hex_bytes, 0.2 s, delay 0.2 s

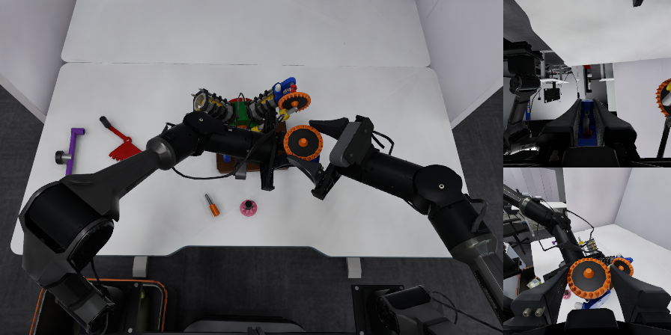R 106 536 274, -76 37 53, 54 -10 84, 71. L 109 619 284, 92 40 -3, 6 -7 100, 20. Camera 849, 1 92 39, 100 -2 0

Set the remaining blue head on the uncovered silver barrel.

80F7FD7F680E8117FDB1B800800800800800800FFF
